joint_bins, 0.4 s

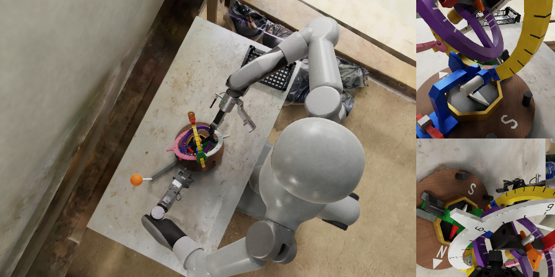R joints 59 64 -84 -116 -24 -25 30, 323 -52 214, 9 72 -68, 19 66 72, 0. L joints -41 42 75 -52 -36 -30 -67, 354 153 63, -13 -86 -50, -99 15 0, 31. Camera 256 127 1434, 6 -12 -99, -91 -42 0

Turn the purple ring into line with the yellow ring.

104 125 126 162 59 117 36 0 128 128 128 128 128 128 128 117
